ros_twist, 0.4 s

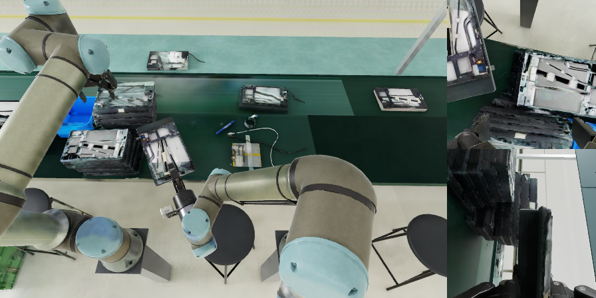R 250 145 187, 89 45 -1, 0 0 100, 23. L 414 379 373, 0 0 -100, -21 98 0, 87. Camera -172 -46 981, 54 0 -84, 1 -100 1

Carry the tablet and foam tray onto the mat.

right_twist: {linear: {x: 0.009, y: -0.104, z: -0.104}, angular: {x: 0.00, y: -0.01, z: -0.76}}
right_gripper: {position: 0.000}
left_twist: {linear: {x: 0.002, y: -0.100, z: -0.024}, angular: {x: 0.08, y: 0.04, z: -0.04}}
left_gripper: {position: 0.088}
